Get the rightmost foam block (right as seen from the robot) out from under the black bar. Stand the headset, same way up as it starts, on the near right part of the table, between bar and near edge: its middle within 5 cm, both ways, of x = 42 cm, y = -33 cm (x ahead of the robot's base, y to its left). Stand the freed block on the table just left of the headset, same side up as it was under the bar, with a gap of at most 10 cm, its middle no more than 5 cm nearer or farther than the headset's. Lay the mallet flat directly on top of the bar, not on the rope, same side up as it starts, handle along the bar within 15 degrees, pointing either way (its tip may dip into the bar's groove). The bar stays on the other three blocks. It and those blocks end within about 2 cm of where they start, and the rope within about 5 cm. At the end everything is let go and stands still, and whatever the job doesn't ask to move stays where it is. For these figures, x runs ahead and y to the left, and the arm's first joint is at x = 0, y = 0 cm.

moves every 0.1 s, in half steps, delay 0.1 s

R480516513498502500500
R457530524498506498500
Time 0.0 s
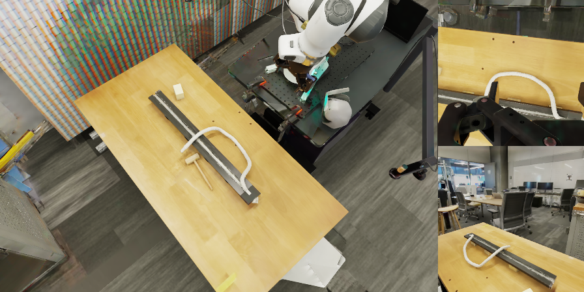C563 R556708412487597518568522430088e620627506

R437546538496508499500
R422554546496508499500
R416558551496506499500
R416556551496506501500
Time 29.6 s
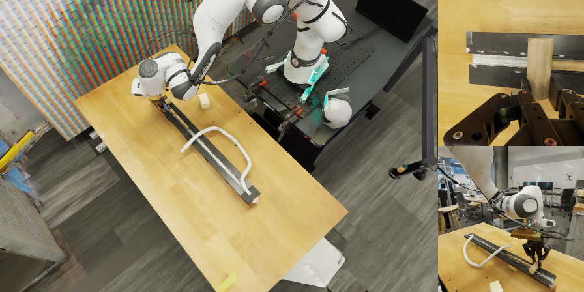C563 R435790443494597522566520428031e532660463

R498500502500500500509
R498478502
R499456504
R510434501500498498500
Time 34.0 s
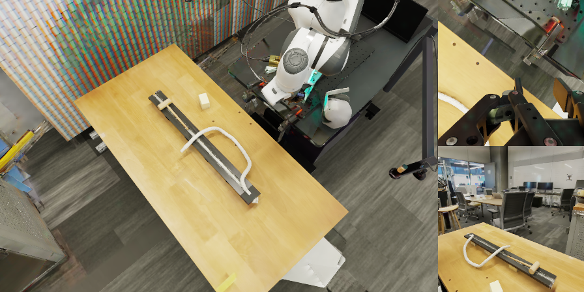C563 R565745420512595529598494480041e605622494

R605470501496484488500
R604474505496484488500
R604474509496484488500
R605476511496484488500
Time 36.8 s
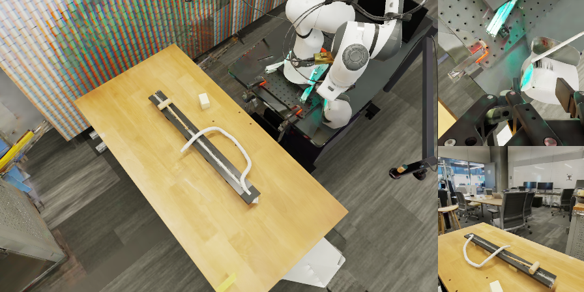C563 R607743427516593534599483500045e613626510

hold
hold
hold
hold
hold
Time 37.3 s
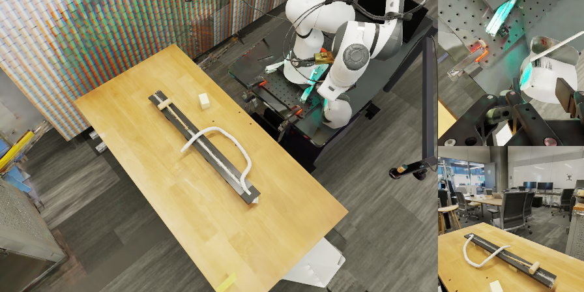C563 R607743427516593534598483500045e613626510

hold
hold
hold
hold
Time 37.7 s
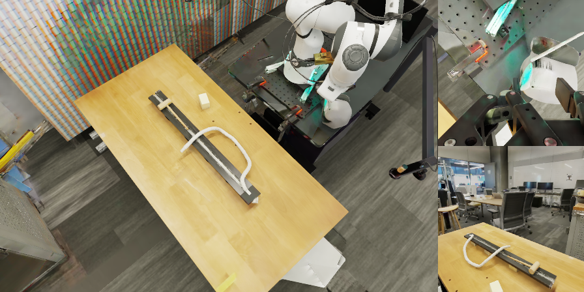C563 R607743427517592534598482500045e612626510

hold
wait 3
R498524500498502500493
R496546501500506500493
R496550501498506500495
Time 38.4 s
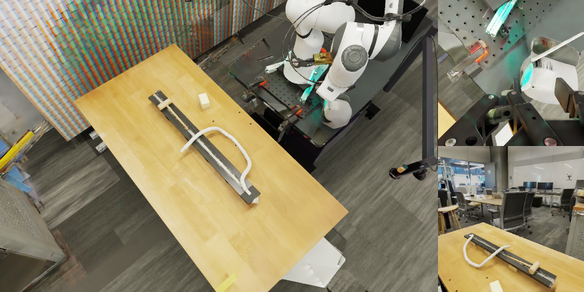C563 R607744427517592534598482500038e612625509

R497560507500506502500
R501558510
R504554512
R504542512
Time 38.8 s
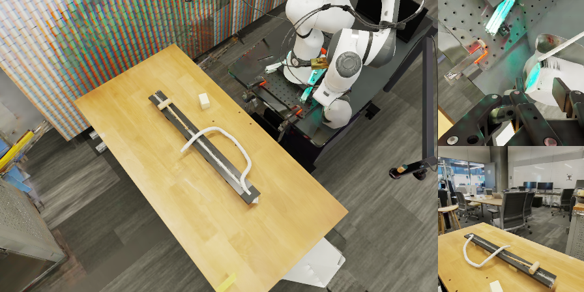C563 R607751428518592535598481498038e611624505

R504536512
R501532510
R501532510496502503500
R503532510
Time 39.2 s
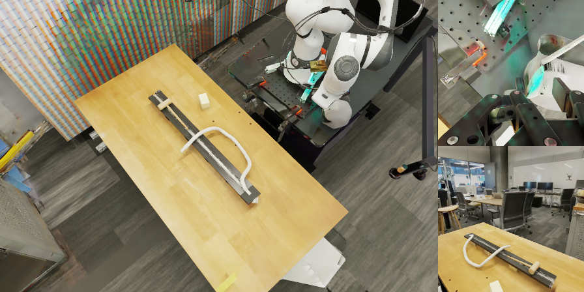C563 R607754429519592535598481497038e610624503

R504532512
R504532512
R503528510
R503522508
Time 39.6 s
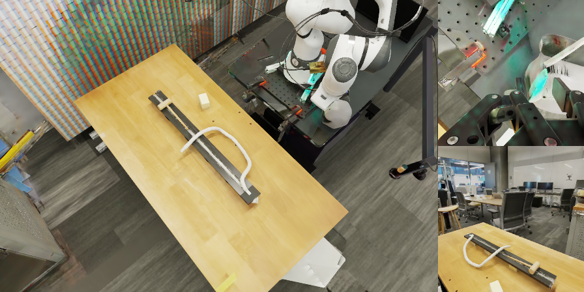C563 R608757430519592535598481497038e610624502

R503518506
R503514506
R503512506
R501510506
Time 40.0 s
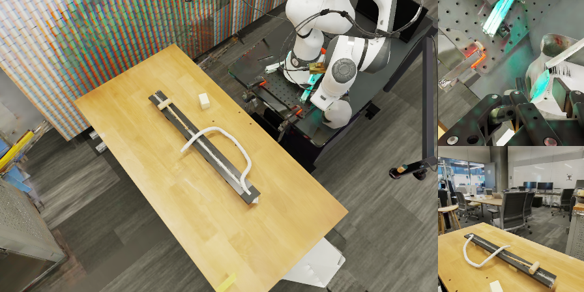C563 R608758430519592535598481497038e610624501

R501506504
hold
hold
hold
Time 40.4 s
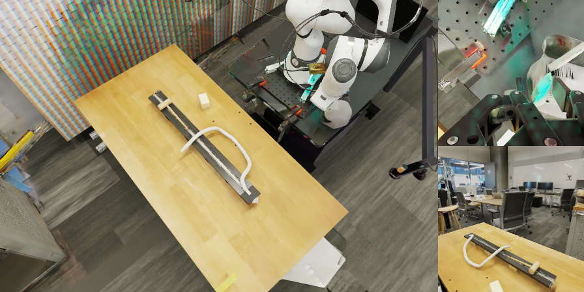C563 R608759430518592534598482497038e610624501

hold
hold
hold
hold
hold
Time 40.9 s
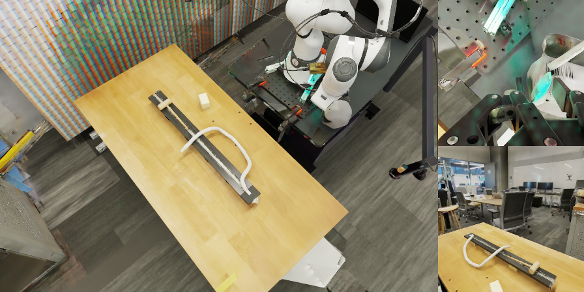C563 R608759430518593533598482497038e610624502

R500500502500502500462
R502500502500502500462
R502500502500500500464
R500500500500500500474
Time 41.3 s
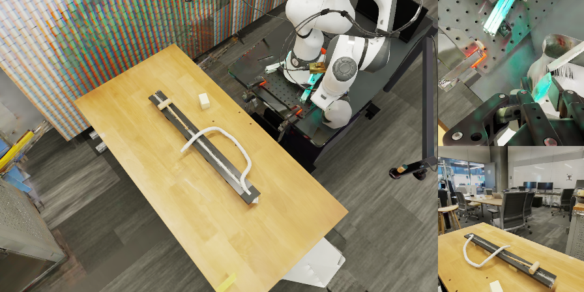C563 R608759430518593533598482497016e610624502

R500500500500500500483
R498500500500500500486
R498500500500500500486
R498500500500500500486
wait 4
R498480498
R495460497
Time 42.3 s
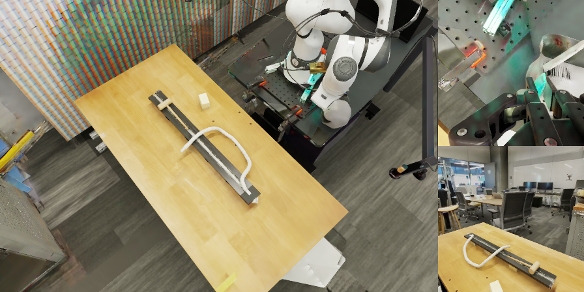C563 R608759430518593533598482497015e610624503

R493432495
R491406493
R477392481
R461390471
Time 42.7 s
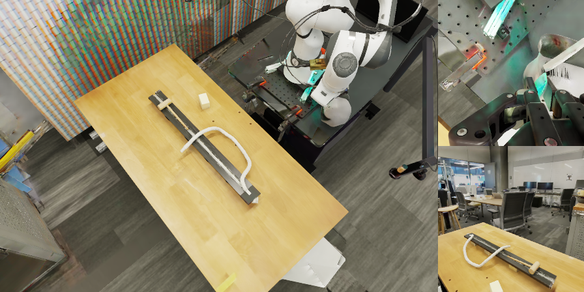C563 R606750430518593533598482497015e612625508

R440412462500494502490
R423434455502492502490
R410458451504492499490
R406472449508492497490
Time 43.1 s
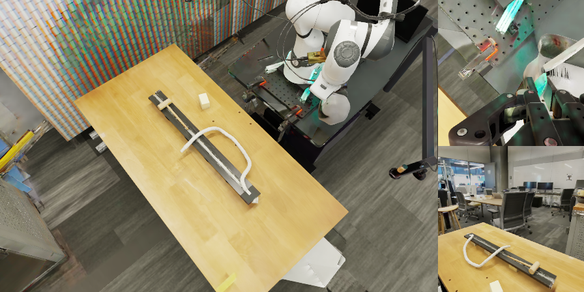C563 R598742426515594530599484499015e612626510

R405480445509490495490
R404486441509490495490
R404488439507490495490
R402488440507490495490
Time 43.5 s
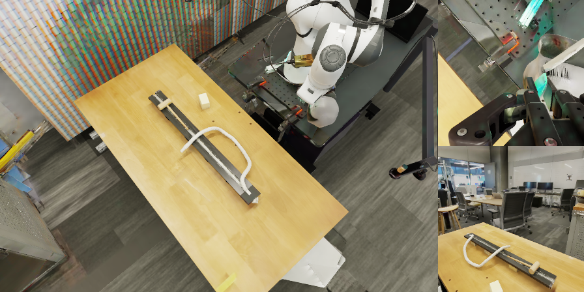C563 R586741420514594532599484502015e608623501

R397490442505490495490
R393492447506488497490
R391492457504488497490
R388494466504488497490
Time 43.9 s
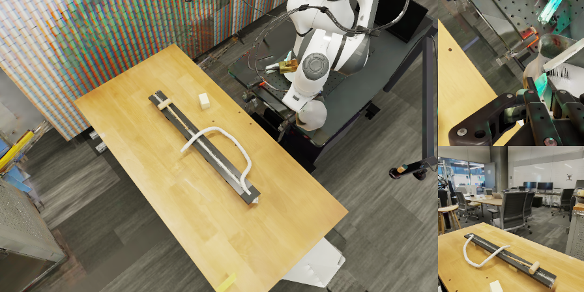C563 R572741415514593534598484505015e602622492

R387496476504488497490
R385496485504488497490
R386498494504488497490
R385498503504490497490
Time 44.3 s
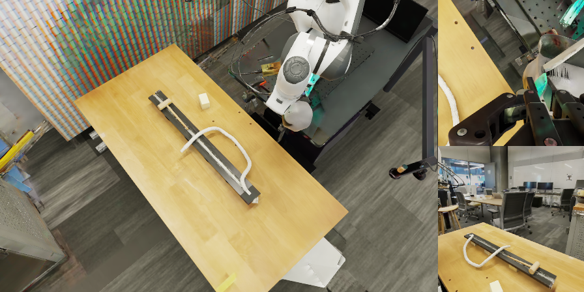C563 R558741414513593535598483510015e597622487

R389500514502490498490
R390500522502488500490
R393500530502488500490
R396500535502488500490
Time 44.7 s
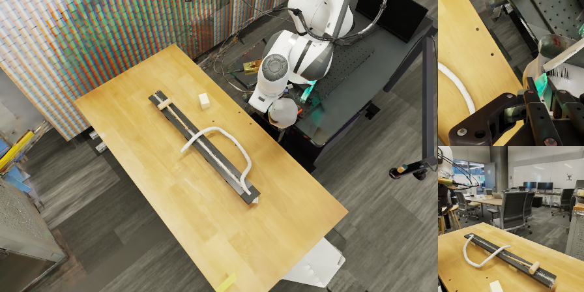C563 R544741419512593536598482513015e594622484

R397500539502488500490
R395500542502488500490
R395500542502490500490
R395500544504490499490
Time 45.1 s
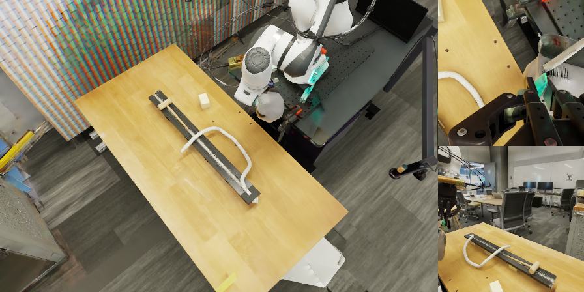C563 R532742426511593536597482517015e592622484

R395500544504490499490
R393502544504488499490
R393502544502488500490
R392502546502488500490
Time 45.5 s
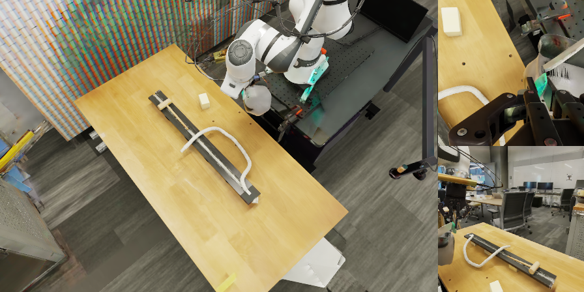C563 R520742433510593536596482520015e589622484

R392502546504488499490
R392502548504488499490
R392504548504488499490
R390504548504488499490
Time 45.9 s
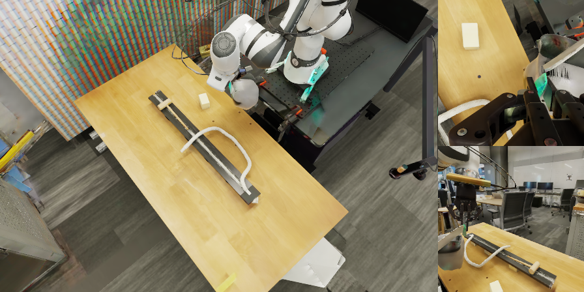C563 R508743441508593536596482524015e585623483

R390504548504488499490
R388504551504488499490
R388504551504488501490
R388504553506488501490
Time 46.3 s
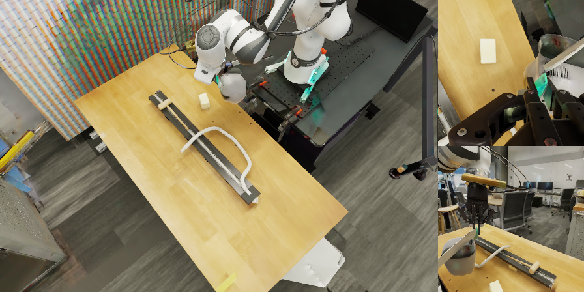C563 R495743448507593536595482527015e580624482

R388504553506488499490
R388504553506488499490
R386506553506488499490
R387506555506488499490
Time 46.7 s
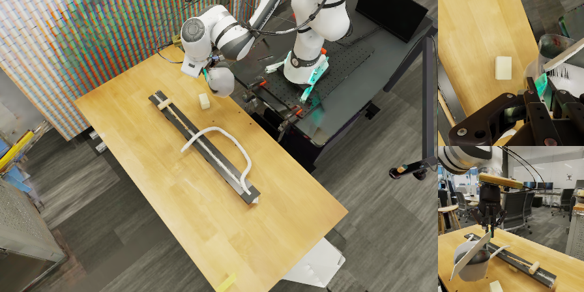C563 R483744456505593537594483530015e574625480

R387508557506488499490
R387508557506488499490
R387508557506488499490
R387508557506488499490
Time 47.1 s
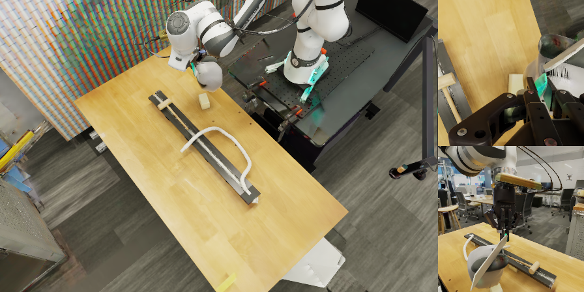C563 R471744463504593537593482534015e568627479

R389518557506488499490
R389528557506488499490
R400550551506490499490
R410568546506490499490
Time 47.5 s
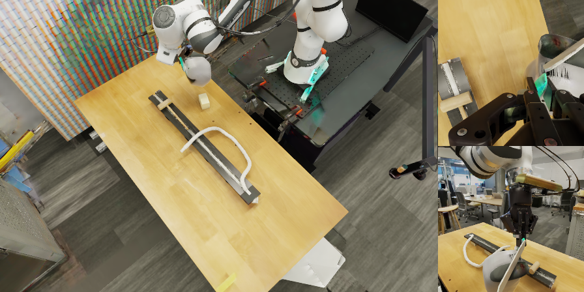C563 R457747471503593536591483537015e559631477

R428580533506492499490
R443582525506494499490
R454574519506494499490
R464550515506494499490
